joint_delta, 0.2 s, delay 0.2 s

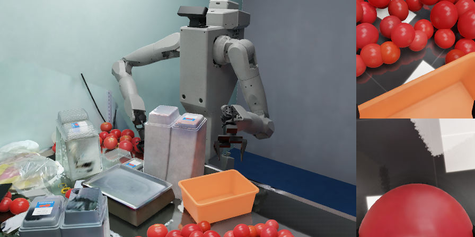R joints -38 -64 88 114 -27 -28 19, 336 -142 32, 8 49 -87, 99 -15 0, 67. L joints -9 19 15 -122 60 54 -59, 501 478 262, 62 46 -64, 60 -80 0, 89. Torso joints -179. Base. Head 0 54. Camera 1647 1144 913, -72 -60 -34, -64 77 0

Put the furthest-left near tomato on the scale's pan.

R499496499507499492499489 B500500500
